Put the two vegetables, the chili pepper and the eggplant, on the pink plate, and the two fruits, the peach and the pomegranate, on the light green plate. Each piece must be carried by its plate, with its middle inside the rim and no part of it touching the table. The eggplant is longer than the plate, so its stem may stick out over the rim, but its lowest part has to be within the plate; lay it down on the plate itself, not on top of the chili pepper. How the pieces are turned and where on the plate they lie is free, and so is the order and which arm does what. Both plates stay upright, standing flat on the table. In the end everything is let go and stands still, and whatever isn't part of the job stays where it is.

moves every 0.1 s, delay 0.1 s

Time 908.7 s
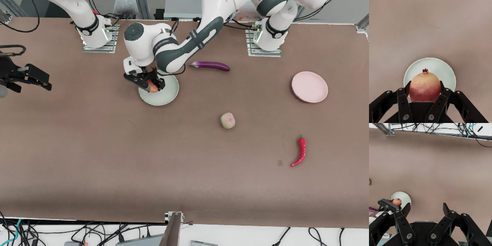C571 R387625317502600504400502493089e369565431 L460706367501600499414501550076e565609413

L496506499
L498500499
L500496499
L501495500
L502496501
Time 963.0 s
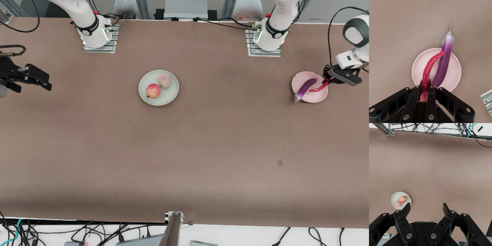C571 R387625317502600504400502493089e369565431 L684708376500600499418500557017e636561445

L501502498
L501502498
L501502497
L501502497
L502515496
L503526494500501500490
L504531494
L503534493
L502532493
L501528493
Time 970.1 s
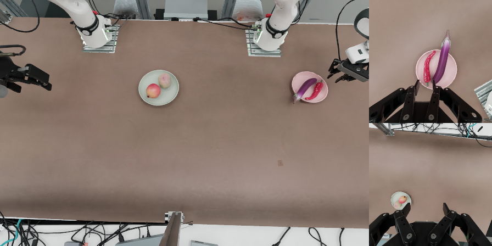C571 R387625317502600504400502493089e369565431 L685697375499600500418500557039e633559454

done
